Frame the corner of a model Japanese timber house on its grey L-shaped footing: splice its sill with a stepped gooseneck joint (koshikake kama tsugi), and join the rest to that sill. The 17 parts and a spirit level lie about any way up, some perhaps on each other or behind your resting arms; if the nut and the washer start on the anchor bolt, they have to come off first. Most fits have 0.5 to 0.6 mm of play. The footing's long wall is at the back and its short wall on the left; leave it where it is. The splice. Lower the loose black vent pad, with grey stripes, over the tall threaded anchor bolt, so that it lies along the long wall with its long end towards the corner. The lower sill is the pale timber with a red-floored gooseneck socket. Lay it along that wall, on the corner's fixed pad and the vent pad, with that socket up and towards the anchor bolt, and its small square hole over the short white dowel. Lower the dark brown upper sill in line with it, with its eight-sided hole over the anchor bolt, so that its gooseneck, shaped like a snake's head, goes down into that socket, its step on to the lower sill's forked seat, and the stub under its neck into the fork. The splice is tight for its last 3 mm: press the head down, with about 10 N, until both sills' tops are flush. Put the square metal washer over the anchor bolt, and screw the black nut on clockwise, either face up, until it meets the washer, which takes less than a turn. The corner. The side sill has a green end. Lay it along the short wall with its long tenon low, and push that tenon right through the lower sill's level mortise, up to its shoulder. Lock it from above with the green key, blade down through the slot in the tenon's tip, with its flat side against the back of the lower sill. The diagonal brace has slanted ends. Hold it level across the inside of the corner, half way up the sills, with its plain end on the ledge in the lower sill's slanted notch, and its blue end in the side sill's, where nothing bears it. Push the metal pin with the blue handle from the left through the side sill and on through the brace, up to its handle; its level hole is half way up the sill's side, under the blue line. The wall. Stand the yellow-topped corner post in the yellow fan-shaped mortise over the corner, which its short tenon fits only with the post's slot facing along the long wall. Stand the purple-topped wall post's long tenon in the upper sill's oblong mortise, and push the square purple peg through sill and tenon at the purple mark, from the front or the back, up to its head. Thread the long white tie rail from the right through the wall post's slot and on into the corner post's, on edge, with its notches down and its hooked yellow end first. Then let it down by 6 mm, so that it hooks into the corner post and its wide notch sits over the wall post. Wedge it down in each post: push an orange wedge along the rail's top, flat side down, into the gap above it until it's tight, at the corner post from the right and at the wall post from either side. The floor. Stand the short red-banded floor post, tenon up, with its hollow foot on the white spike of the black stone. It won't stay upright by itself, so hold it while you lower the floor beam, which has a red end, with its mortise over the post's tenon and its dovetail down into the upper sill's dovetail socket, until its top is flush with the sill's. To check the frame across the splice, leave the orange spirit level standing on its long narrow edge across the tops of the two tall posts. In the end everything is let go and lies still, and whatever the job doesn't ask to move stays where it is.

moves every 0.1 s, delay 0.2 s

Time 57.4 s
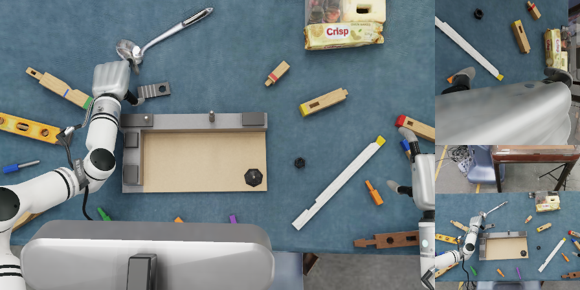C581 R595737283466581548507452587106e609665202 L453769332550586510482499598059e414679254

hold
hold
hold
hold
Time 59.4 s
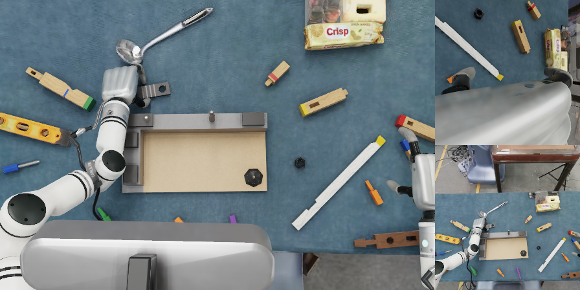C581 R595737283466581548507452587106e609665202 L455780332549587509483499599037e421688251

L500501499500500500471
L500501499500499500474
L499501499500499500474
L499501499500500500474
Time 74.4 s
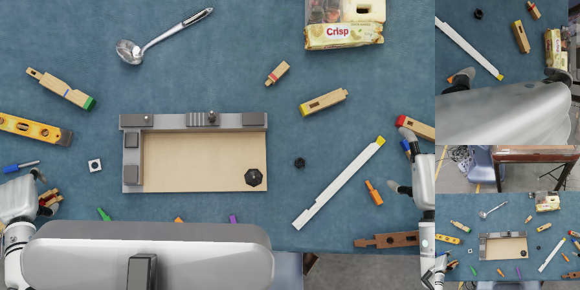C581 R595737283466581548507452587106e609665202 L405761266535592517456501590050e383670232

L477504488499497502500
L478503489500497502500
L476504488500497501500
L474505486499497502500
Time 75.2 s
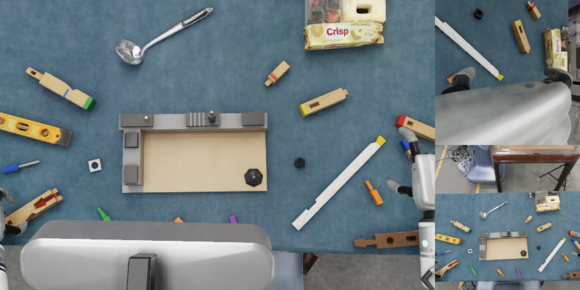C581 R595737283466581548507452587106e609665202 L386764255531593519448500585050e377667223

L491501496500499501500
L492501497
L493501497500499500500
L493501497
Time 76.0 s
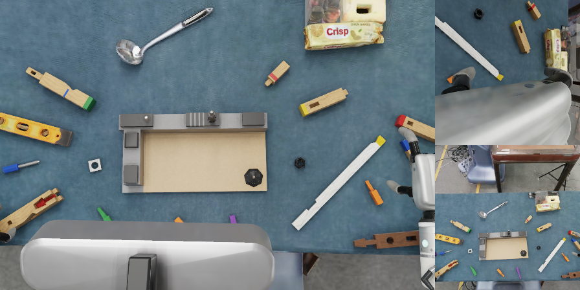C581 R595737283466581548507452587106e609665202 L380765252529594519445500584050e376666220

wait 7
L501510500
L501517501
L503518500
L503514501
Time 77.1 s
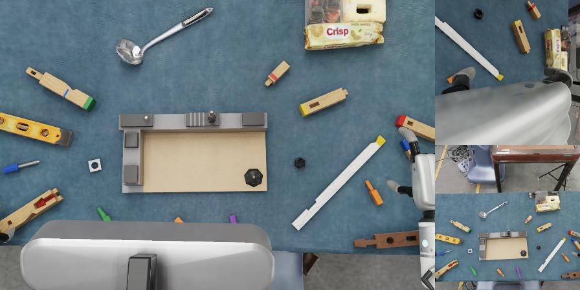C581 R595737283466581548507452587106e609665202 L379767252528594519446499584050e376668220

L503512500
L502510500
L501509500
L502508501
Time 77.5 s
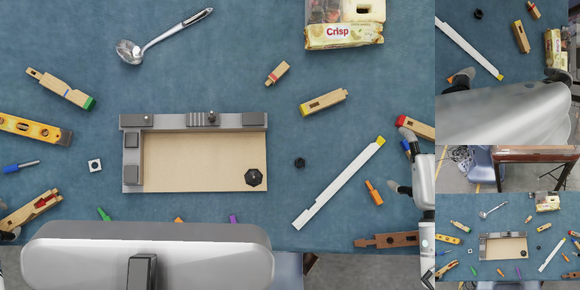C581 R595737283466581548507452587106e609665202 L380772252528594519446499584050e377673220

L502508500
L502507500500499500485
L502505500500499500485
L502503501500500500485
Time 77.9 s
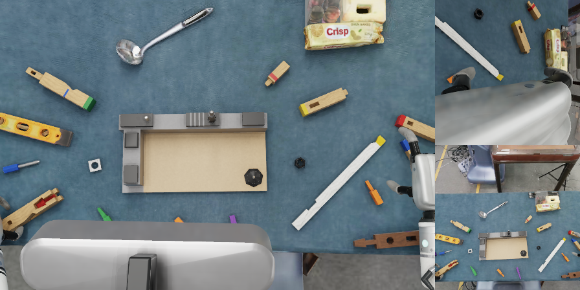C581 R595737283466581548507452587106e609665202 L380775252528594519445499584049e378676219

L500501501500500500493
L500501500500500500467
L500501500500500500471
L501500500500500500474
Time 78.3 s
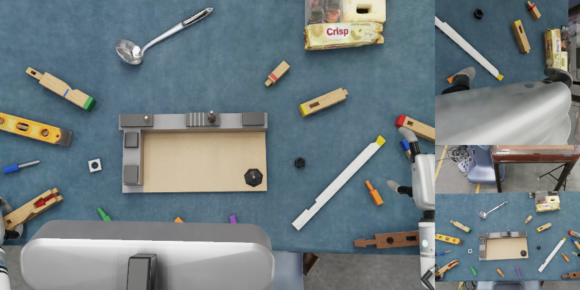C581 R595737283466581548507452587106e609665202 L380776252528594520445499584031e378677219

L501500500500500500474
L501501500500500500474
hold
hold
hold
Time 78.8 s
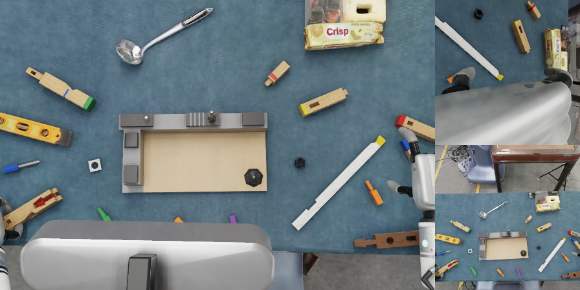C581 R595737283466581548507452587106e609665202 L380776252528594520445499584031e378676219

hold
L501493500
L501485500
L501473507
L503466512501502501490
L507470522501504501490
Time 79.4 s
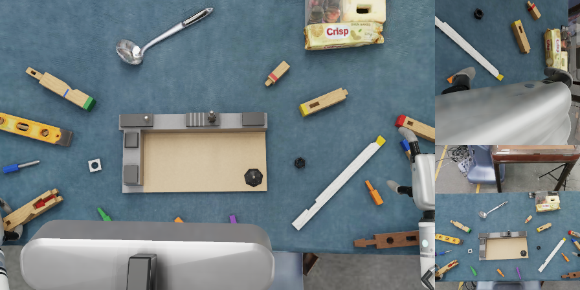C581 R595737283466581548507452587106e609665202 L381773252529594519445500583031e378674220

L511477529501505501490
L514481532501505500490
L515482530500505500490
L515483530500505501490
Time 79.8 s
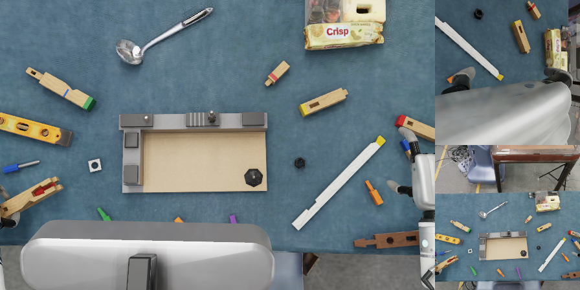C581 R595737283466581548507452587106e609665202 L385762261529594518449499586031e378664225

L517483531501505501490
L511488521501503500490
L513489520501503500490
L517488522500504501490
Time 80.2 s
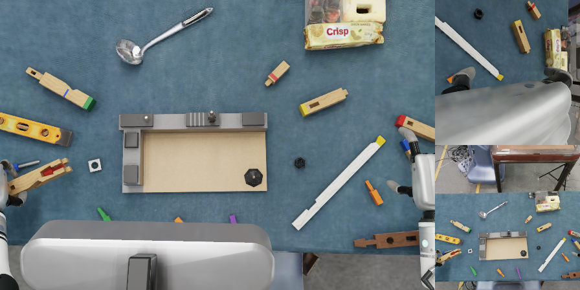C581 R595737283466581548507452587106e609665202 L391756273530594516456498590031e382656233

L523484530501506500490
L514489520500504500490
L515490518500503500490
L520489521500504501490
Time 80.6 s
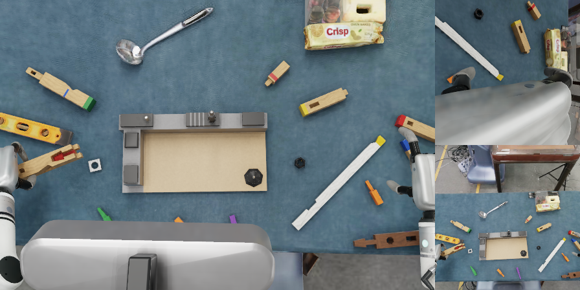C581 R595737283466581548507452587106e609665202 L397752281530594514461499592031e385652237

L526485527501506500490
L516490518501503500490
L517491517501503500490
L523491519501504500490
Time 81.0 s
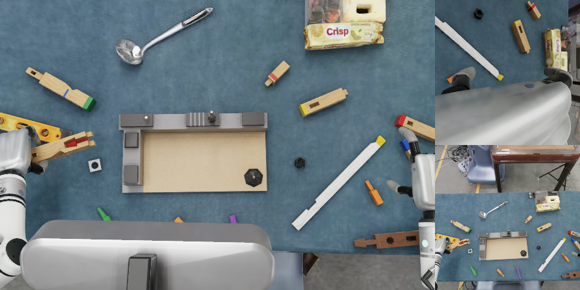C581 R595737283466581548507452587106e609665202 L406748289531594512466499594031e390647242

L531488524501506500490
L519493515500504500490
L521493514501504499490
L525493516500504500490
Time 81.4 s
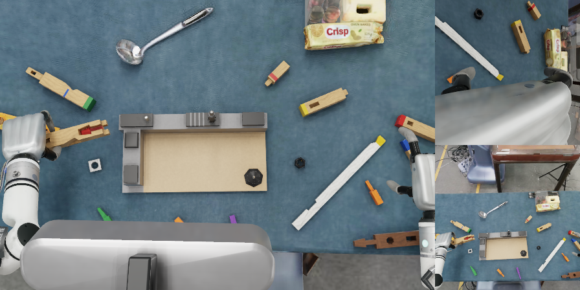C581 R595737283466581548507452587106e609665202 L414745296531594511472499596031e395644245

L534491521501506500490
L522494513501504500490
L522496510500503500490
L527496512500504500490
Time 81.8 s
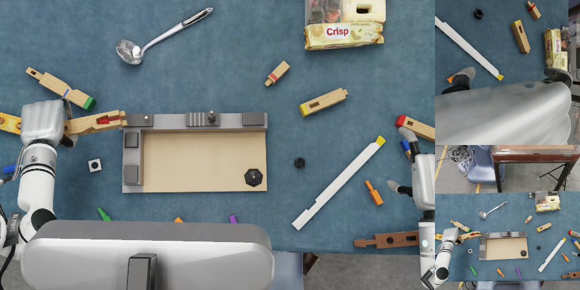C581 R595737283466581548507452587106e609665202 L425742302532594509478498598031e401643249

L538494515501506499490
L524496509500504499490
L524501507500504499490
L528505508500504500490
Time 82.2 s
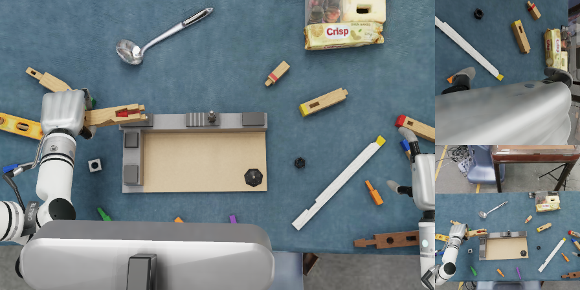C581 R595737283466581548507452587106e609665202 L434741306533594507483499599031e406643252

L538506509500506500490
L523503506500504500490
L521506503500503499490
L522510504501503500490
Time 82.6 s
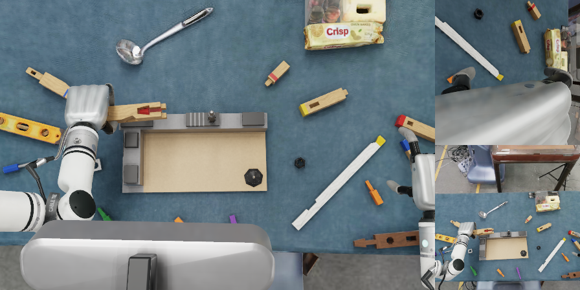C581 R595737283466581548507452587106e609665202 L445743309533594504489499599031e412645256

L527511502500504500490
L521508503501503500490
L516505503501503499490
L513504503
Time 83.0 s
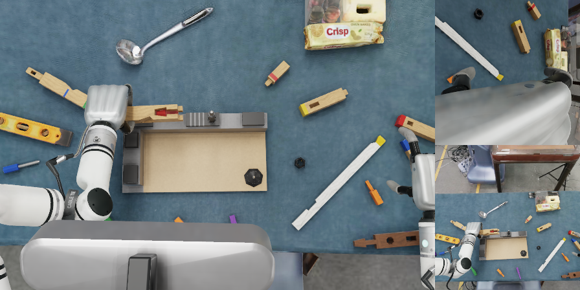C581 R595737283466581548507452587106e609665202 L454747310534594503493500600031e417649258

L511502503
L510502502500502500490
L507502502
L507502502
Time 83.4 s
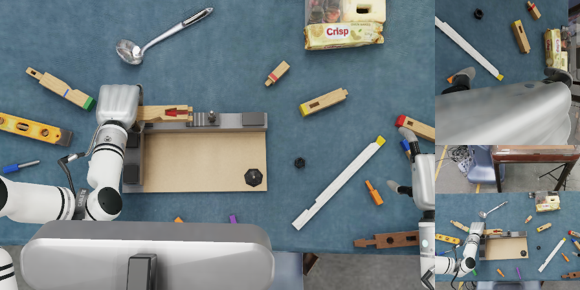C581 R595737283466581548507452587106e609665202 L459750310535594502496500600031e420652259

L508502501
L506501502501501500490
L503500503
L503499502
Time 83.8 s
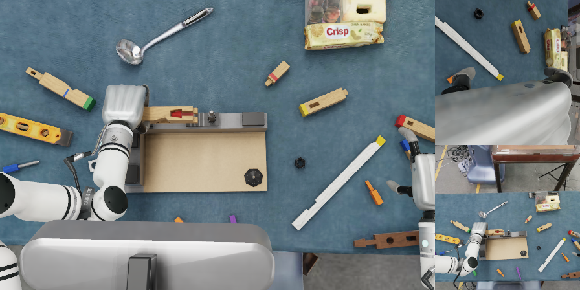C581 R595737283466581548507452587106e609665202 L461751310535594501497500600031e421653260

L501499501
L501499501
L500499502
L500499502
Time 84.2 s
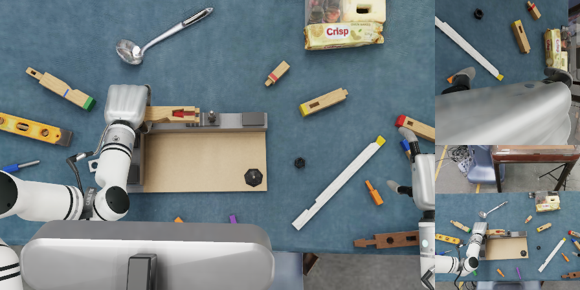C581 R595737283466581548507452587106e609665202 L462751311535594502498499600031e422654260

L500498502
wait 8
L502501498499500500490
L503503497499498500490
L502504497
L501504498
L500504500
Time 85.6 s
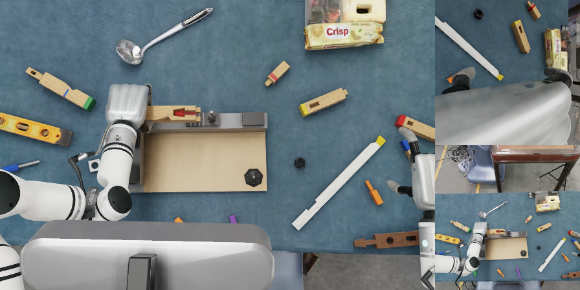C581 R595737283466581548507452587106e609665202 L463751311535594502497499600031e423654260

L499505500
L499506499
L498508499
L499509499
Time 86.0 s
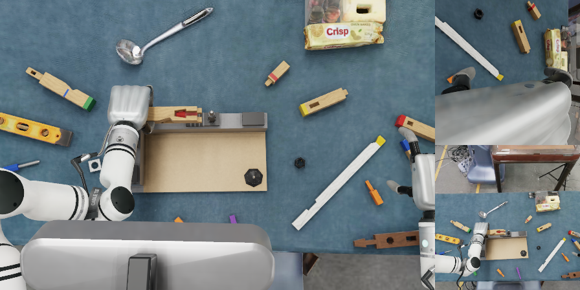C581 R595737283466581548507452587106e609665202 L463752311535594502497499600031e424655260

L499509499
L499507500
L499507500
L499509500
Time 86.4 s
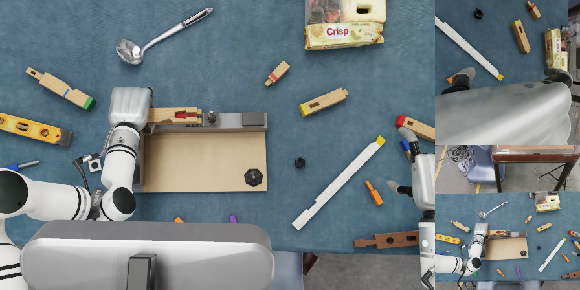C581 R595737283466581548507452587106e609665202 L463755311534594502496500600031e424658260

L499507500
L499505500
L499505500
L499505500
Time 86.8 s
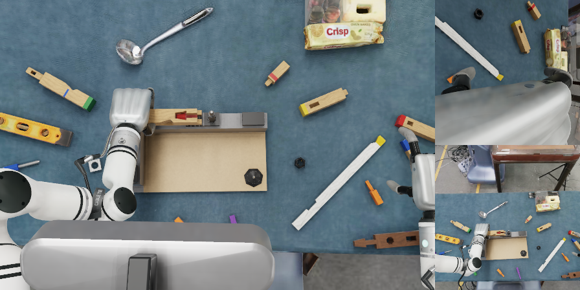C581 R595737283466581548507452587106e609665202 L463757311534594502496500600031e424660260

L499504500
L499502500
hold
hold
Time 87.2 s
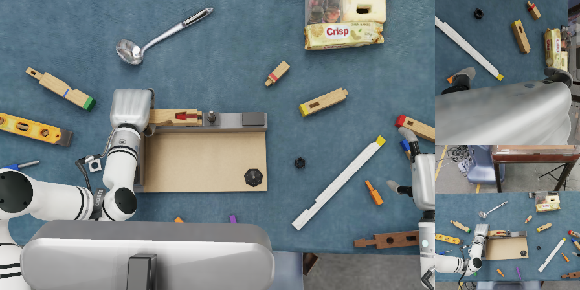C581 R595737283466581548507452587106e609665202 L463758311535594502496500600031e424660260

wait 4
L499501500500500500514
L499501500500500500506
L499501500500500501505
hold
hold
hold
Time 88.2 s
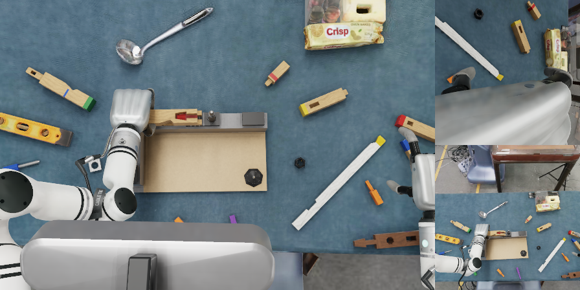C581 R595737283466581548507452587106e609665202 L463758311534594502496500600032e424661260

L499500500500500500516
L499499500500500500516
L499499499499500500510
hold
hold
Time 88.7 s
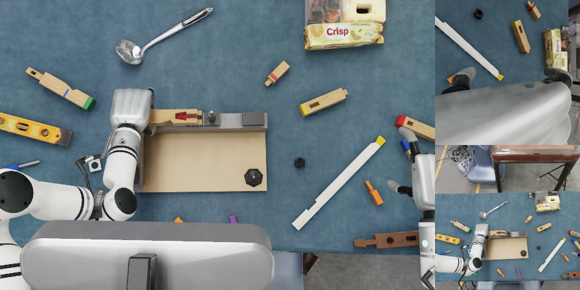C581 R595737283466581548507452587106e609665202 L463758311534594502496499600041e424660260

hold
hold
hold
hold
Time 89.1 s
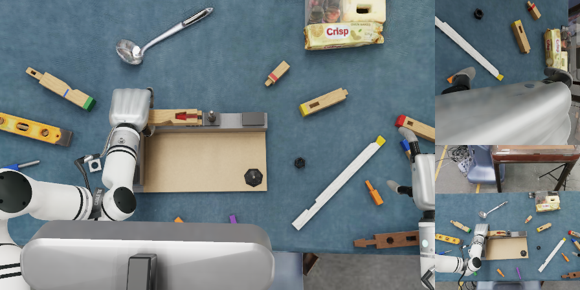C581 R595737283466581548507452587106e609665202 L463758311534594501496500600041e424660260

hold
R503505493498499499460 L500498500
R506510486495499498460 L499496500
R511516477492499496473 L498489500
R513518473490498496492 L497484500
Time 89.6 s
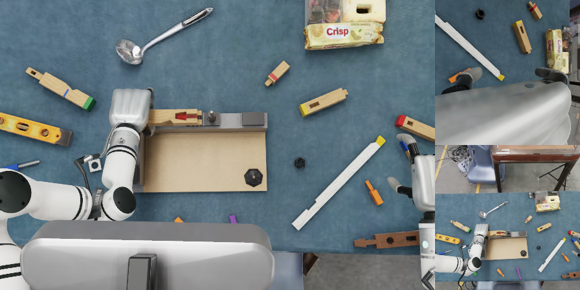C581 R595738281466582546506453588074e609665202 L463758310534594501496500600041e424659260

R513518472490498496500 L497482501
R514517473491498495500 L491483499501502500500
R514519471490498495500 L485482497502504500500
R514520470489498495500 L480482496502505501500
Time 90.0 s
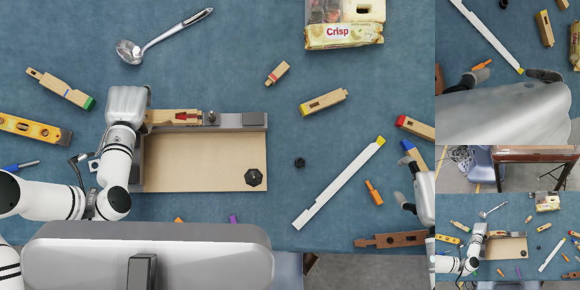C581 R599745271469589535502464593056e610662200 L462752310534594501497500600041e422654260

R510513480493499497500 L486489497501503501500
R510512480493499497500 L481492495502505500500
R512516475491498496500 L473492491503509500500
R515520470490498495500 L462491491503510502500
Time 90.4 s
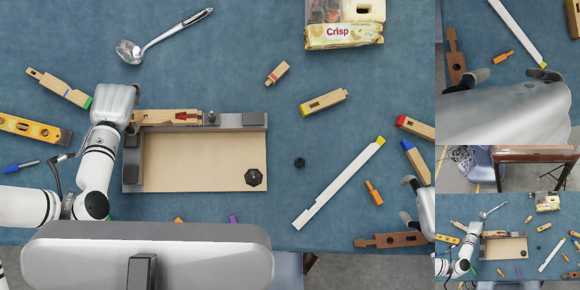C581 R604752261473594522498476597056e610660198 L456745308535594501506497600041e412647256

R511512480494498497500 L476494494502507501500
R509512481493498497500 L476495493502507501500
R509515478492498496500 L472493490503510501500
R512517473491498496500 L461492489503510502500
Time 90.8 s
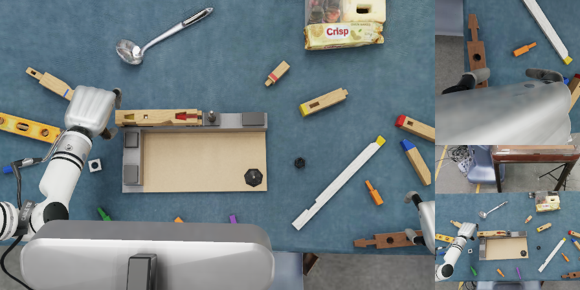C581 R608758253477596512495486599056e610660198 L446742306533594501516494598041e401644250

R510511482494499497500 L474495493502507501500
R505507490496499498500 L474495494502507502500
R503505494 L471493491503510501500
R503505493497499499500 L461491491504510502500
